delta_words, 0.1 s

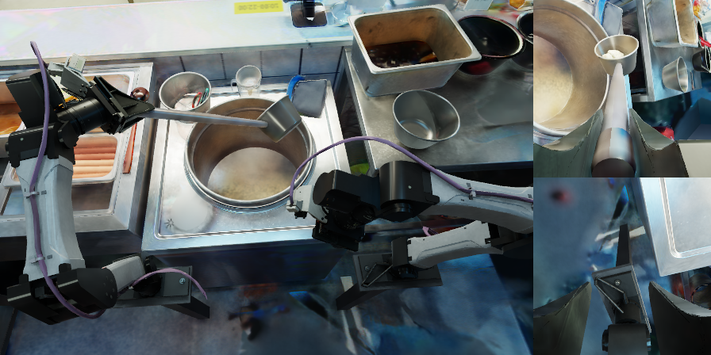R 146 678 224, -35 93 6, 20 1 98, 54. L -277 526 461, 52 35 78, 62 -78 -7, 25. Camera 1152, -1 88 48, 100 2 0

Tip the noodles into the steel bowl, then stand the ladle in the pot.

R right 0 open 1 L right 19 up 37 near 22 tipaway 4 cw 3 tipright 8 close 25
